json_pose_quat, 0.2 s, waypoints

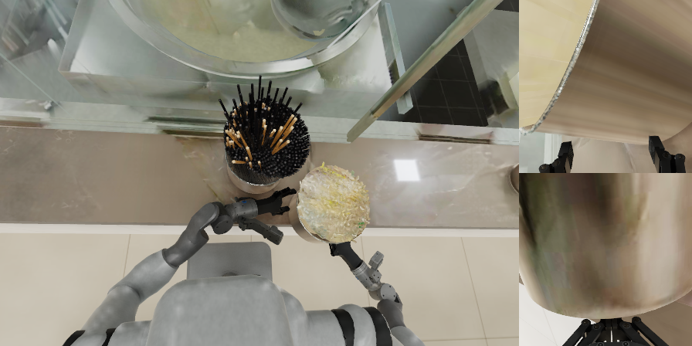R 203 -356 -10, 80 60 0, 60 -80 -10, 0. L 313 -203 63, 23 -92 -33, -56 15 -81, 72. Camera 151 -1 875, 30 -12 -94, -5 -99 11
{"right": {"position": [0.203, -0.356, -0.010], "rotation": [0.258, -0.681, -0.188, -0.658], "gripper": 0.000}, "left": {"position": [0.313, -0.203, 0.063], "rotation": [0.085, 0.309, -0.754, 0.573], "gripper": 0.072}}

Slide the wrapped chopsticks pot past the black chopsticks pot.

{"right": {"position": [0.207, -0.363, -0.019], "rotation": [0.255, -0.682, -0.186, -0.660]}, "left": {"position": [0.315, -0.210, 0.065], "rotation": [0.087, 0.309, -0.753, 0.575]}}
